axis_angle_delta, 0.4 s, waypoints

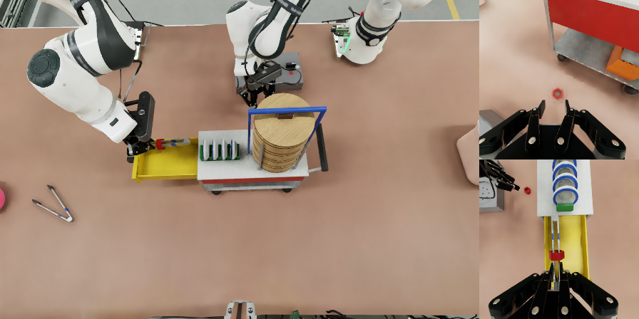R 511 -255 218, 0 21 -98, 100 3 0, 16. L 293 95 70, 40 25 -88, 52 -85 0, 50. Camera 829 27 933, -35 -2 -94, 0 100 -2

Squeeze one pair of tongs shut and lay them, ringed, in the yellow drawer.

right position: -0.2 -0.1 -0.1; gripper: 0.0
left position: -0.1 -0.2 0.0; rotation: 0.21 -0.86 -0.46 0.3; gripper: 5.0
